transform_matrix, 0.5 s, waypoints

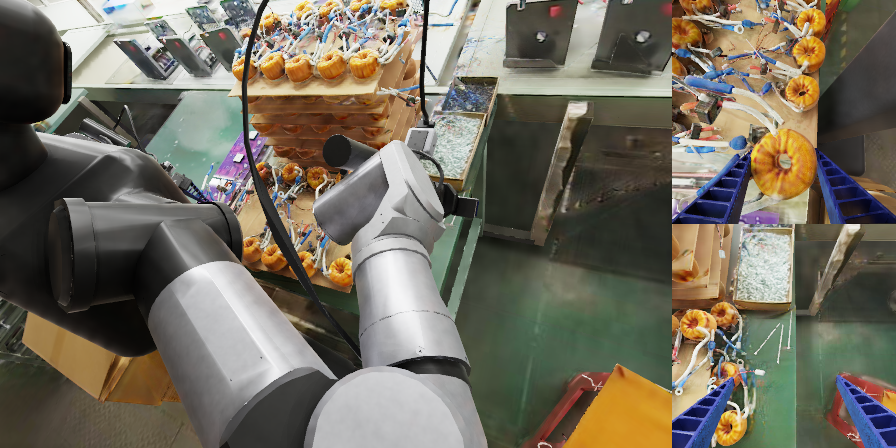R 292 -371 199, 58 2 -81, 3 -100 0, 103. L 164 177 166, 3 -66 -75, -98 -17 11, 61. Camera -40 -526 746, 36 47 -81, 39 -86 -33
right matrix: 0.811 0.034 0.585 0.292 0.025 -0.999 0.023 -0.371 0.585 -0.004 -0.811 0.199; gripper: 0.103
left matrix: 0.202 -0.979 0.028 0.164 -0.730 -0.169 -0.662 0.177 0.653 0.114 -0.749 0.166; gripper: 0.061

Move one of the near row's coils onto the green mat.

right matrix: 0.810 0.035 0.585 0.292 0.026 -0.999 0.023 -0.371 0.586 -0.003 -0.811 0.199
left matrix: 0.232 -0.972 0.031 0.169 -0.723 -0.194 -0.663 0.182 0.651 0.131 -0.748 0.170; gripper: 0.020
